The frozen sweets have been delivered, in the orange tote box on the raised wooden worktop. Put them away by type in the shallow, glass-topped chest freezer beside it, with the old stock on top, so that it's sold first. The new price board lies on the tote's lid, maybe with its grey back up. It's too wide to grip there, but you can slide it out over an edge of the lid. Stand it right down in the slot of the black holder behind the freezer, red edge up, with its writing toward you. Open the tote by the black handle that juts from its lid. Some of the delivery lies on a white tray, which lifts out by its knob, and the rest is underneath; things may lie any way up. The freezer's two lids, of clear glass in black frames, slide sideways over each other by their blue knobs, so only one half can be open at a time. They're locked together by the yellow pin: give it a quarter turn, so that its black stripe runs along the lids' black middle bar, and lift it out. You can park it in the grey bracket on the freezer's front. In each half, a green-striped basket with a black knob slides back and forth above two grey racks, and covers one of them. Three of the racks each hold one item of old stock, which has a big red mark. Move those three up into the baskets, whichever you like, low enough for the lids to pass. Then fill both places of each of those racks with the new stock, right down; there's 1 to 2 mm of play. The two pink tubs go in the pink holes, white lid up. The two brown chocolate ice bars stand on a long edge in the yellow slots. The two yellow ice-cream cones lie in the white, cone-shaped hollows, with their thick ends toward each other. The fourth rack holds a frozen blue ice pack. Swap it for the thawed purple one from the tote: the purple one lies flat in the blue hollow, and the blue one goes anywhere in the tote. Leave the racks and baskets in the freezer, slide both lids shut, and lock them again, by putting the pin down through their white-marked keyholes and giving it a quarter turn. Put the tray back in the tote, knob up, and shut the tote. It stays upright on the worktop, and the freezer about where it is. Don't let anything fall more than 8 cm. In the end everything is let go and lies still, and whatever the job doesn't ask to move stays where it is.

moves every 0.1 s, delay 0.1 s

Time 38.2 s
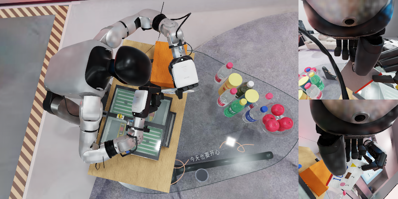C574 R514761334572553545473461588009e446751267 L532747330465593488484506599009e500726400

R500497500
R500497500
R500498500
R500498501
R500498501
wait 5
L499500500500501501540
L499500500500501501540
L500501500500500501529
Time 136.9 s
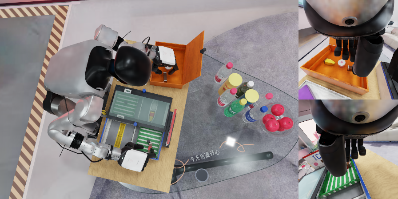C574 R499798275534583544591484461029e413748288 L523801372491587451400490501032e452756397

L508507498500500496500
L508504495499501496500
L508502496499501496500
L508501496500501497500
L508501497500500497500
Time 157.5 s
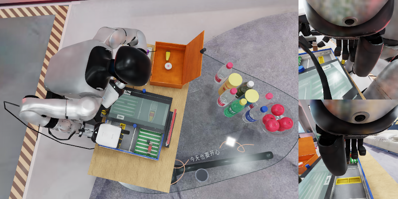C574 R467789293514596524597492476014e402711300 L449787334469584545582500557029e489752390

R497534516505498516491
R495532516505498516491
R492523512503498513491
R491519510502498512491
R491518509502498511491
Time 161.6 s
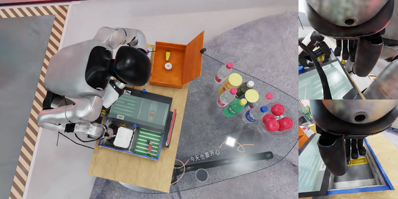C574 R468813300482590539594528480014e405740298 L449787334469584545582500557029e489752390

R499503498494499496491
R500503498494500496491
R499503499495499496491
R499503498495499496491
R499504499495500496491
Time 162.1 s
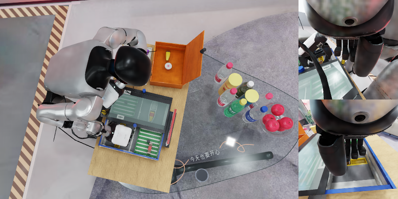C574 R468814300487594532596521480014e404738303 L449787334469584545582500557029e489752390

R499504498495500496491
R499504498495500496491
R499504498495500496491
R498503499496500498491
R497503500
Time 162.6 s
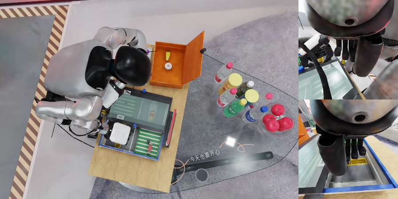C574 R469814300493596526597513479014e404736306 L449787334469584545582500557029e489752390

R496502501
R496502502
R496502501500501501527
R497503501500501501527
R497502501500500501517
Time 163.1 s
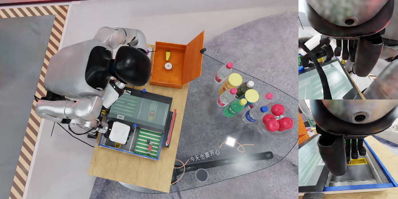C574 R469814300493597525597512479018e404736307 L449787334469584545582500557029e489752390

R497503500500500501515
R497503500500500501514
R497503500500501501514
R497495500503501500514
R497488500505500499514
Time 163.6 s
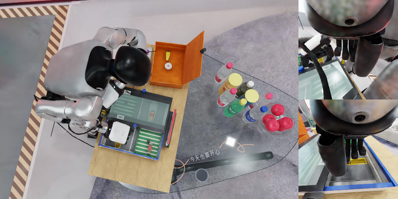C574 R468814300493597525597512479021e403735306 L449787334469584545582500557029e489752390

R499481501507500498511
R504477500507501496506
R507481496504500496505
R509485491501499497505
R510488487498499497505
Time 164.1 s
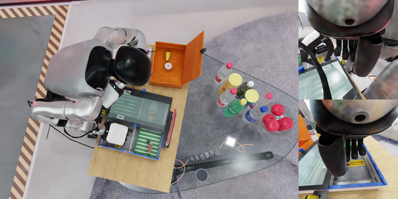C574 R468807299495595531597511481028e402730302 L449787334469584545582500557029e489752390

R508489485497499497505
R512489477495497497505
R514490472493496496505
R516491472493496496505
R510494481496499497505
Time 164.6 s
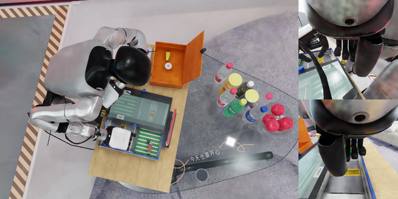C574 R473803291498597523599506486028e402730297 L449787334469584545582500557029e489752390

R508496484497499498505
R506497483496499498505e502505497
R508496483496498498500e502505496
R506496485496499498500
R505497486497499498500
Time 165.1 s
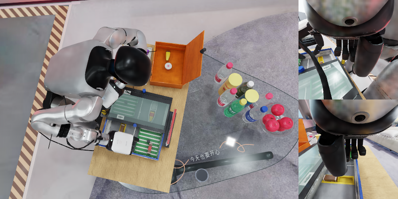C574 R476801285500598519599502489028e403732294 L449787334469584545582500557030e489752390

R505497487497499498500
R506497487497500498500
R506496488497500498500
R506496488498500498500
R504497490
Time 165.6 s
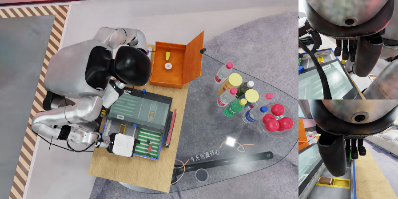C574 R477801282501599516600501491028e404732292 L449787334469584545582500557030e489752390

R504498492
R503498494
R503498495
R502498495
R502498495
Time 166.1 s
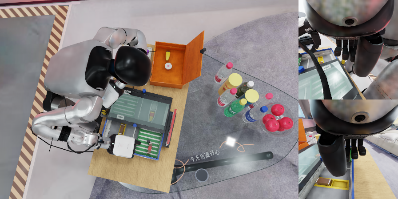C574 R478801281501599516600501491029e404732291 L449787334469584545582500557030e489752390

R502498496
R501499497
R501500498
hold
hold
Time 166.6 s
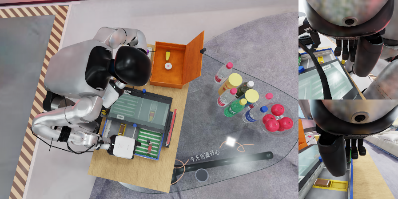C574 R478800280502599515600500490029e404733291 L449787334469584545582500557030e489752390

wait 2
R505495487495500499500 L503500495501495502500
R511491474489501499500 L507499490501490503500
R515488464486502499500 L510499487501486504500
R510491472489501499500 L508499490501490503500
R510490471489501499500 L508499489501489503500
